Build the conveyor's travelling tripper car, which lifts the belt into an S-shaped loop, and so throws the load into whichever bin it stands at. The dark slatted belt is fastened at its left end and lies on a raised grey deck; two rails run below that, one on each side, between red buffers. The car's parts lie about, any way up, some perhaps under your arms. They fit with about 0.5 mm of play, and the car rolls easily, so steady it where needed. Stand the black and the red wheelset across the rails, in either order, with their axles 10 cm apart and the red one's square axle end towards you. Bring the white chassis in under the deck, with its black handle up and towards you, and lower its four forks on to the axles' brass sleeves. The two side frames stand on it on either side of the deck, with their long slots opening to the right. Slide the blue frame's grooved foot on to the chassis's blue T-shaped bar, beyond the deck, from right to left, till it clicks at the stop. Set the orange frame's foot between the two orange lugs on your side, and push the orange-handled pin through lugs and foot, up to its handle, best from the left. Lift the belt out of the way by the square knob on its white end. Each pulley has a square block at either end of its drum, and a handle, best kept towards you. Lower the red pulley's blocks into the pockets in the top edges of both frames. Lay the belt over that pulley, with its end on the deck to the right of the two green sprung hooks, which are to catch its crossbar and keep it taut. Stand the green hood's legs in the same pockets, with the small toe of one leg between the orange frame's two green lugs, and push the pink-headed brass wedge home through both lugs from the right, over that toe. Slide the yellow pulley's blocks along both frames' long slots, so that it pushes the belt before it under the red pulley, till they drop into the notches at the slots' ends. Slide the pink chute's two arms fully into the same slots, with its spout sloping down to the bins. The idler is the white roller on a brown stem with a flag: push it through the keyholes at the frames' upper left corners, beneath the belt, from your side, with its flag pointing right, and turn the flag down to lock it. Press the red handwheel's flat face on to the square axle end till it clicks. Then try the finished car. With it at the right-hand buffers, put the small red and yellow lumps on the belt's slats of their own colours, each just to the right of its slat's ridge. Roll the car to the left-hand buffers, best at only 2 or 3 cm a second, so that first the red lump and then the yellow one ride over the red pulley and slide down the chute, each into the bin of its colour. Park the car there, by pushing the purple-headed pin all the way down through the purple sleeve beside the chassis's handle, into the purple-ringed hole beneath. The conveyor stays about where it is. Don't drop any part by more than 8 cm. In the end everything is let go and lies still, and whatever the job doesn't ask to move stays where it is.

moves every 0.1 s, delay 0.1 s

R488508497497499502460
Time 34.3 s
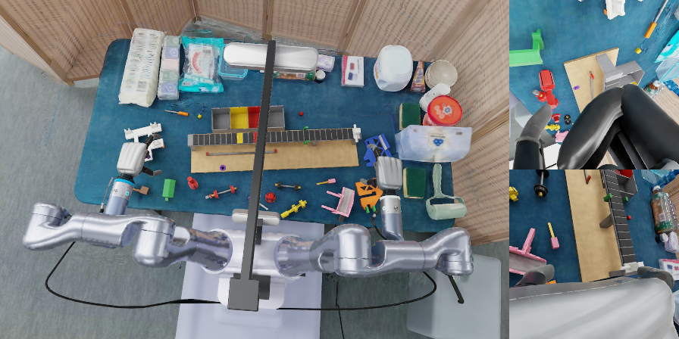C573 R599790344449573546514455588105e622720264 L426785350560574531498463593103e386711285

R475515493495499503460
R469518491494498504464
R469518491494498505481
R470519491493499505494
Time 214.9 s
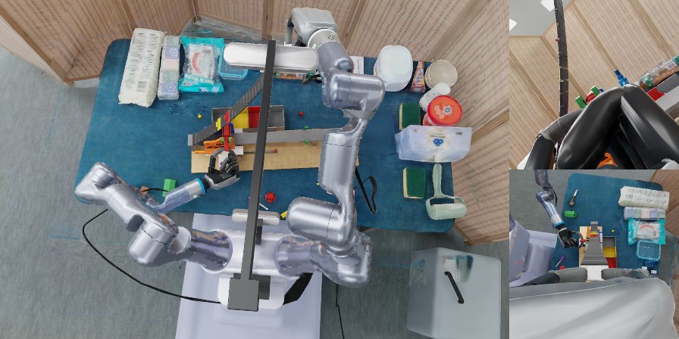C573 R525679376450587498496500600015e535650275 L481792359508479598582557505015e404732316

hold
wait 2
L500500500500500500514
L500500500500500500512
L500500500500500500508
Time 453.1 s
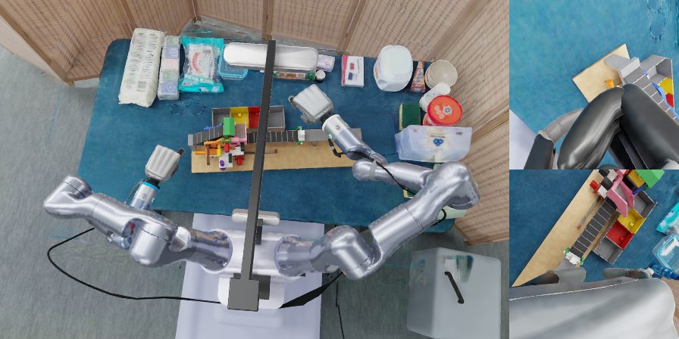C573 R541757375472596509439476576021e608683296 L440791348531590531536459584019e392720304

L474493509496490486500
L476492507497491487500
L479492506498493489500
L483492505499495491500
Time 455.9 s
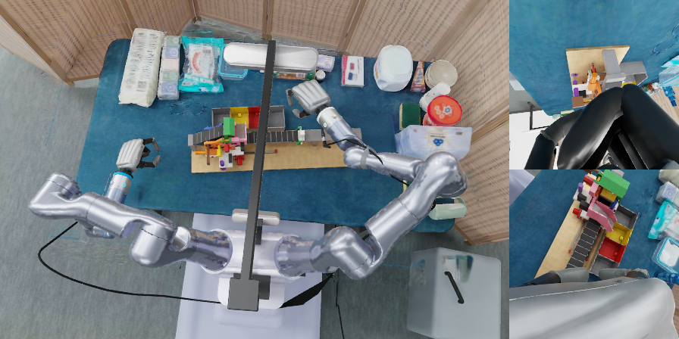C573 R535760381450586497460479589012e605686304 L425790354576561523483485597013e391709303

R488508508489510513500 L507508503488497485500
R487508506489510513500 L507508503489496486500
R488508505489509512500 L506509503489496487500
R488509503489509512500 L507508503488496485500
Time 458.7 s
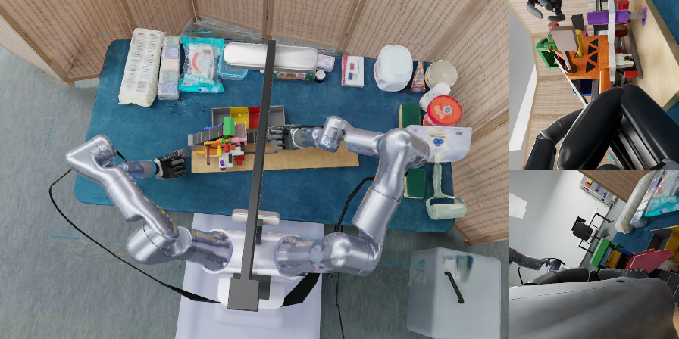C573 R511777367406505533519590539012e586684318 L448811362577491563505600508013e410710327

R496518499482511505500 L506501500
R495520500482510505500
R495522501483510504500
R494524502483511503500
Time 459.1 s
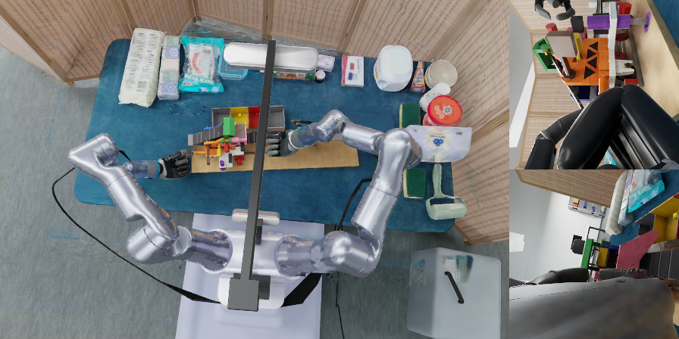C573 R510784367410508544517597516012e587694321 L449811362577491564505600507013e411710328

R494525502483510503500
R494526503483510503500
R495526503483510503500
R495516501489505502500
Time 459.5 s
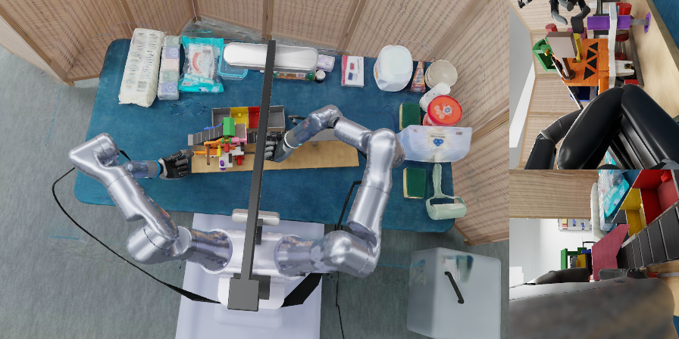C573 R508794369417516554513599491012e583705325 L449811362577491563506600507013e412710328

R495513500491504502500
R494513502491505502500
R493513500491505502500
R494510500493504501500
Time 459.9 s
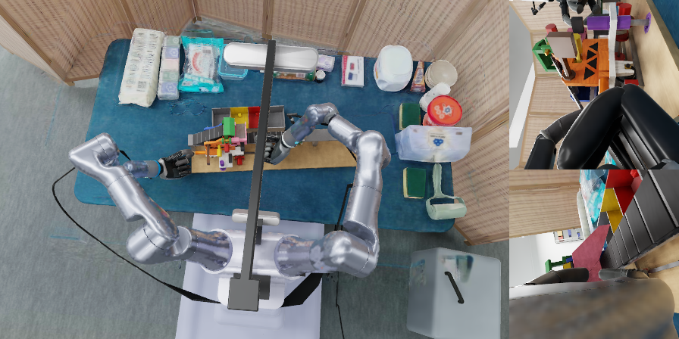C573 R506801370421522557509597476012e578713326 L449811362577491563506600507013e412710328

R493506500496502501500
R492502499
R492501499
R492501500499501500500
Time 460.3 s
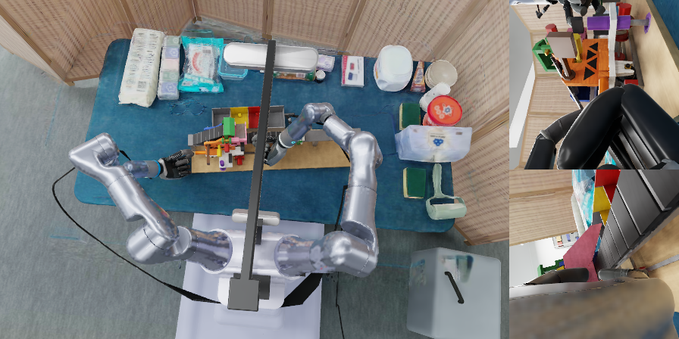C573 R504803370422524558508595471012e575717327 L449811362577491563506600507013e412710328

R491502500
R492501499499500501500
R496500500
hold
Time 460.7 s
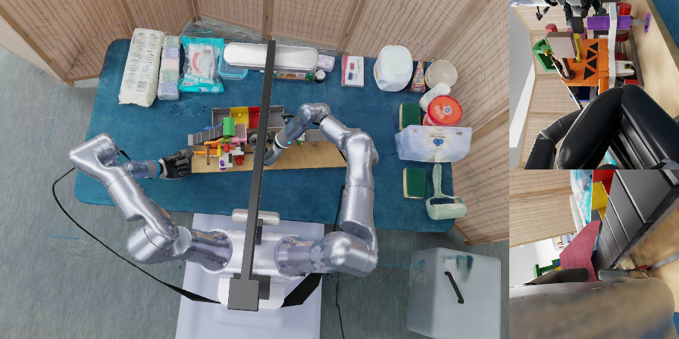C573 R501803370423524559507595470012e573718327 L449811362577491563506600507013e412710328

hold
R498500499
R498500499
hold
hold
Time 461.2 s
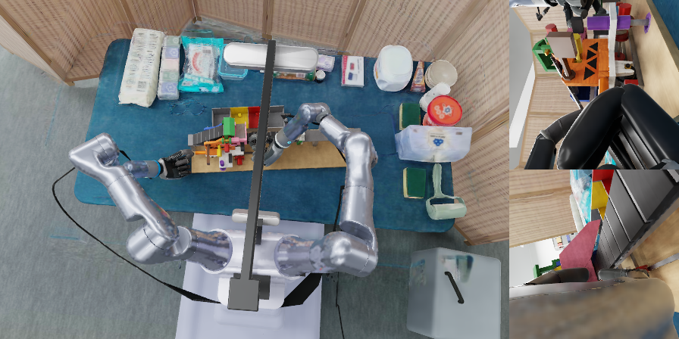C573 R501803370423524559507595470012e572718328 L449811362577491563506600507013e412710328

hold
R498500500 L502500500
R497500500 L504500500
R496500499 L503500499
R496500500
R497500500
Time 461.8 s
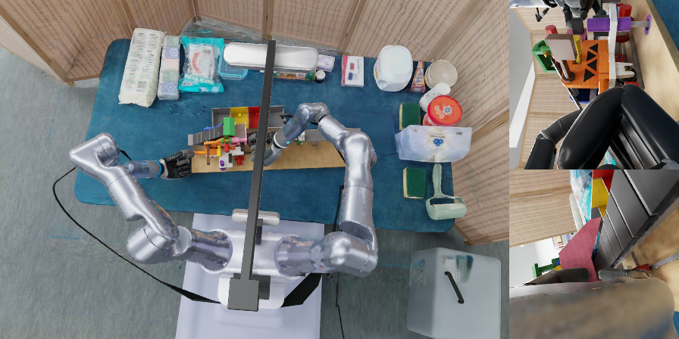C573 R500803370423524558507595470012e572718328 L450811362577491563506600507013e412710328

hold
hold
hold
hold
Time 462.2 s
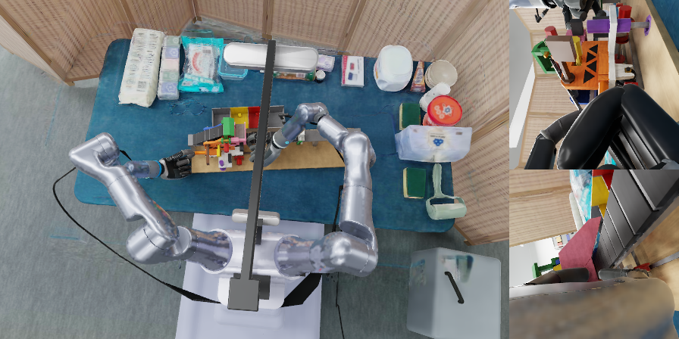C573 R499803370423524559507595470012e571718328 L450811362577491563505600507013e412710328

L501500501
R499500501
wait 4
R499500500 L501500500
R498500500 L502500500
hold
hold
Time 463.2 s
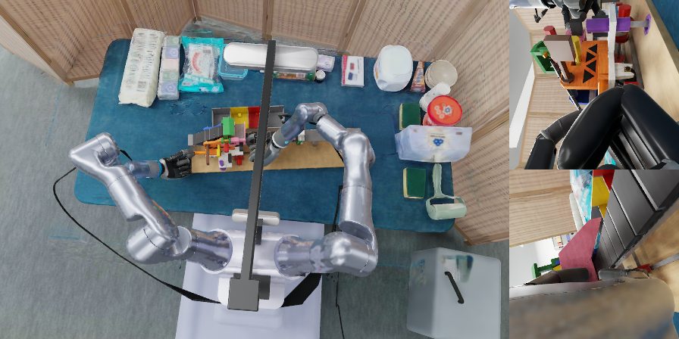C573 R499803370423524559507595470012e571718328 L450811362577491564505600507013e412710328

hold
hold
R509500500 L492499499
R518500500 L482499499
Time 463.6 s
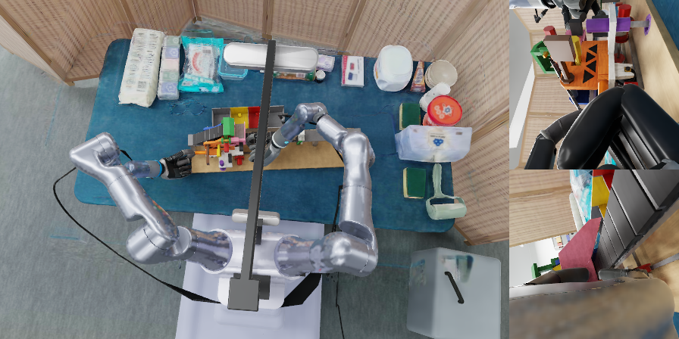C573 R499803370422524558507595470012e573717327 L450811363577490563506600508013e411710328

R530491495 L470491492
R535481490 L464484484
R539473486 L460475479
R540469483 L460470476
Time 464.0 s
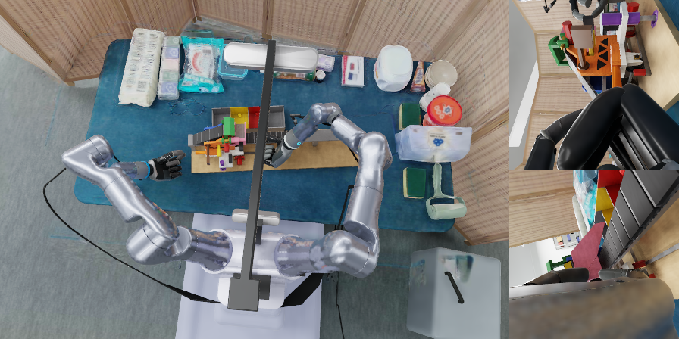C573 R510798366422524558507595470012e582713325 L440806359577490563507599508013e408707325

R543470483500501499540 L457470477500499501540
R545471484500501499540 L455472478500499501540
R529484490499501499540 L470485486499499502540
R511495497499500499535 L487496494499500502535
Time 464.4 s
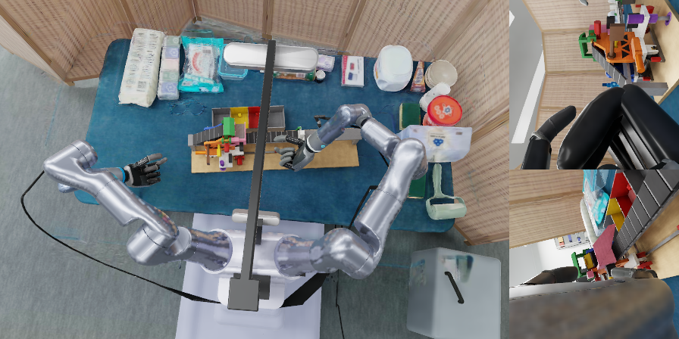C573 R525787360423524559507595470048e596703317 L425794351577490563506599508049e403700319

R501499499500500500523 L498500498500500500523
R501500500500500500510e503504498 L497501499500500500510
R502501500e503504499 L497502499
R503502499 L497501499
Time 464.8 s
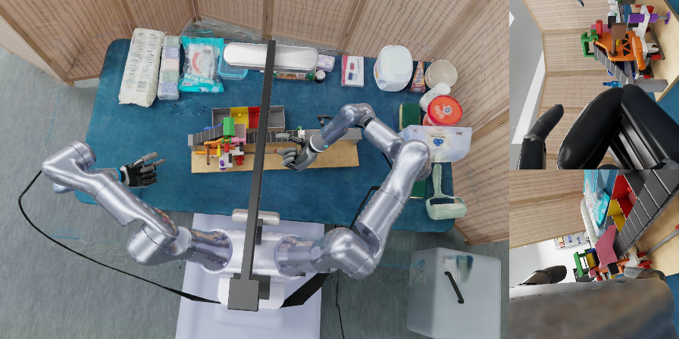C573 R526786360423525559507595470074e597702316 L424793350577490562506599508075e403700319

R502501499 L498501498
L498501498
hold
hold
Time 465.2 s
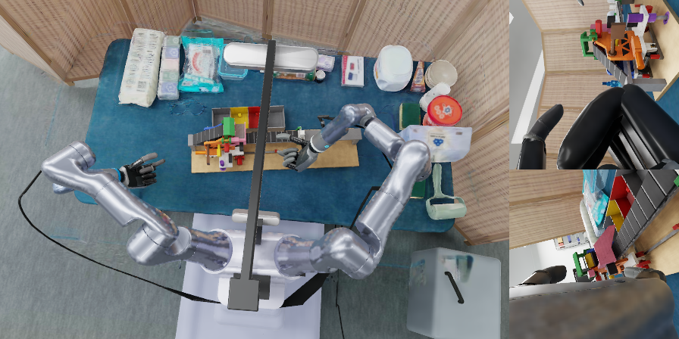C573 R526786360423525559507595469074e598702316 L424794350577490563506600508075e403700319

hold
hold
hold
hold
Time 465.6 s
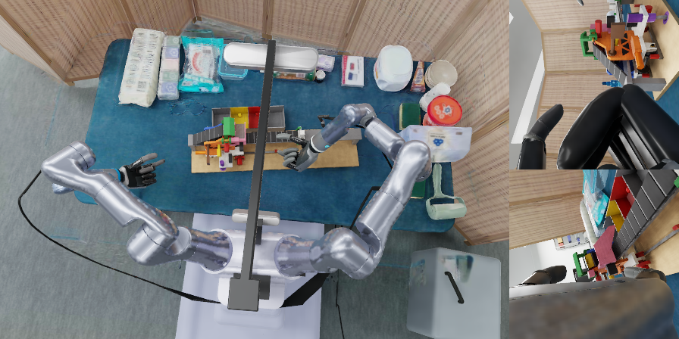C573 R527786360423525559507595469074e598702316 L424794350577490563506600508075e402700319

hold
hold
hold
hold
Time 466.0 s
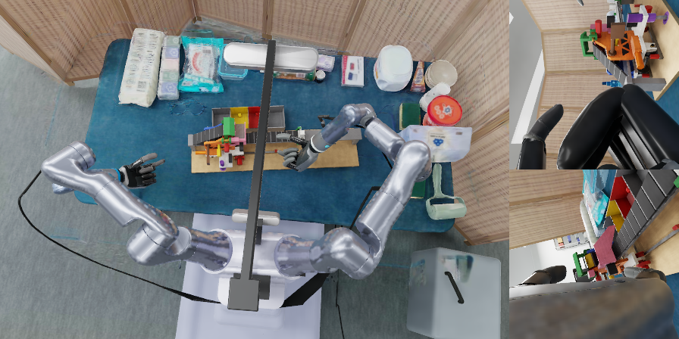C573 R527786360423525559507595469074e598702316 L424794350577490563506600508075e402700319

hold
hold
hold
hold
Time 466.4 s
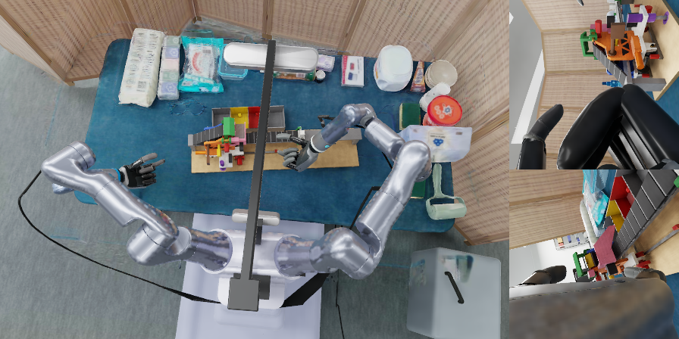C573 R527786360423525559507595469074e598702316 L424794350577490563506600508075e402700319

done
